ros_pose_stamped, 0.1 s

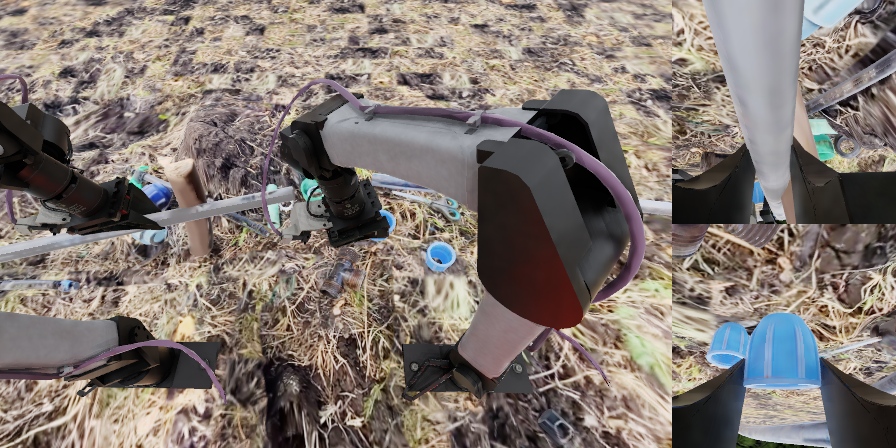R 242 -123 351, -2 -25 -97, 96 27 -9, 52. L 239 298 363, 5 -20 -98, 99 16 1, 23. Camera -13 -53 818, 48 1 -88, 1 -100 -1
right_pose: {position: {x: 0.2415, y: -0.1227, z: 0.3514}, orientation: {x: 0.596, y: 0.792, z: -0.109, w: 0.069}}
right_gripper: {position: 0.0518}
left_pose: {position: {x: 0.2388, y: 0.2976, z: 0.3626}, orientation: {x: 0.645, y: 0.758, z: -0.061, w: 0.083}}
left_gripper: {position: 0.0229}

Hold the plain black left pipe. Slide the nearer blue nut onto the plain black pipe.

right_pose: {position: {x: 0.2542, y: -0.0837, z: 0.3848}, orientation: {x: 0.603, y: 0.794, z: 0.009, w: -0.071}}
right_gripper: {position: 0.0362}
left_pose: {position: {x: 0.2360, y: 0.2958, z: 0.3616}, orientation: {x: 0.648, y: 0.755, z: -0.069, w: 0.079}}
left_gripper: {position: 0.0116}
